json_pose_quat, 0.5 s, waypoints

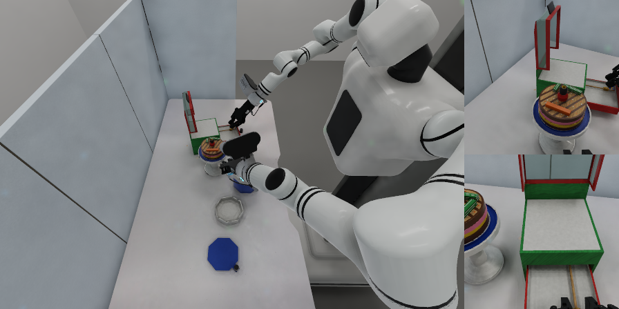R 382 -275 90, 63 15 -76, 24 -97 0, 22. L 394 8 175, 38 -67 -64, -87 -50 0, 16. Camera 375 431 730, 0 -64 -77, -100 -1 0
{"right": {"position": [0.382, -0.275, 0.090], "rotation": [0.039, -0.932, -0.113, -0.341], "gripper": 0.022}, "left": {"position": [0.394, 0.008, 0.175], "rotation": [0.214, 0.784, -0.454, 0.365], "gripper": 0.016}}

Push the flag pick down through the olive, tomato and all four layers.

{"right": {"position": [0.379, -0.281, 0.085], "rotation": [0.039, -0.933, -0.111, -0.340]}, "left": {"gripper": 0.015}}
